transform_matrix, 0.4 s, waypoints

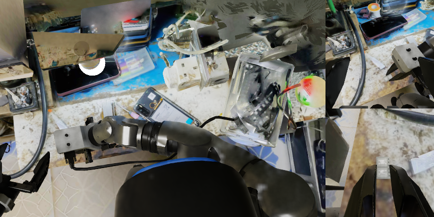R 175 234 11, -9 75 -65, 100 10 -2, 14. L 163 273 181, 76 -32 -56, -36 -93 4, 82. Camera 107 17 707, 18 -3 -98, -17 -98 0
right matrix: -0.050 0.995 -0.086 0.175 0.651 0.098 0.753 0.234 0.757 -0.019 -0.653 0.011; gripper: 0.014
left matrix: 0.536 -0.358 0.765 0.163 -0.166 -0.933 -0.320 0.273 0.828 0.044 -0.560 0.181; gripper: 0.082

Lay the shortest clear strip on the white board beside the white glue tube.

right matrix: -0.066 0.994 -0.085 0.176 0.644 0.107 0.758 0.239 0.762 -0.004 -0.647 0.012; gripper: 0.000
left matrix: 0.536 -0.358 0.765 0.163 -0.167 -0.933 -0.319 0.274 0.828 0.044 -0.560 0.181
